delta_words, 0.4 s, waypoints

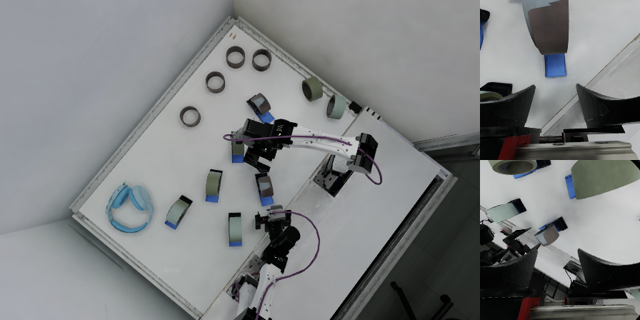R 99 1017 69, -28 90 -33, 33 41 85, 91. L 132 1136 -138, -13 62 78, 99 2 15, 91. Camera 1184, 1 100 7, 100 -1 0

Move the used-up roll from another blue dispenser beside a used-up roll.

R right 26 down 52 near 58 tipnear 16 ccw 28 tipleft 6 open 1 L up 1 away 7 tipaway 3 ccw 3 tipright 1 open 1
